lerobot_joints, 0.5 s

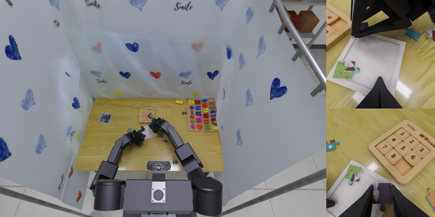R joints -36 -2 32 -61 -18 22 49, 556 73 41, 45 54 -71, 77 -63 1, 28. L joints 18 -21 -20 82 27 -35 -44, 473 119 15, 48 -58 -66, -77 -64 0, 0. Camera -145 -12 1288, 56 0 -83, 1 -100 1
{"right_j1.pos": -36.5, "right_j2.pos": -1.7, "right_j3.pos": 32.0, "right_j4.pos": -61.4, "right_j5.pos": -18.3, "right_j6.pos": 21.7, "right_j7.pos": 49.0, "right_grip.pos": 28, "left_j1.pos": 18.1, "left_j2.pos": -21.2, "left_j3.pos": -20.3, "left_j4.pos": 82.3, "left_j5.pos": 27.2, "left_j6.pos": -34.5, "left_j7.pos": -44.5, "left_grip.pos": 0}

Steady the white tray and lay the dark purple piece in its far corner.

{"right_j1.pos": -36.4, "right_j2.pos": -2.2, "right_j3.pos": 33.4, "right_j4.pos": -58.5, "right_j5.pos": -17.7, "right_j6.pos": 21.7, "right_j7.pos": 46.2, "right_grip.pos": 23, "left_j1.pos": 18.0, "left_j2.pos": -21.2, "left_j3.pos": -20.5, "left_j4.pos": 82.0, "left_j5.pos": 27.4, "left_j6.pos": -34.5, "left_j7.pos": -45.1, "left_grip.pos": 0}
